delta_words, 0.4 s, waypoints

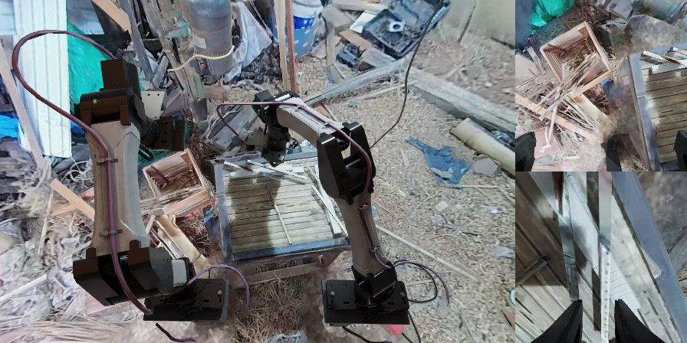R 48 793 536, -1 100 0, 32 1 95, 20. L -227 554 434, 1 89 46, 100 0 -2, 90. Camera 869, -1 85 53, 100 1 0

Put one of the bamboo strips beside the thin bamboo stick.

R right 1 down 45 away 2 tipaway 0 close 1
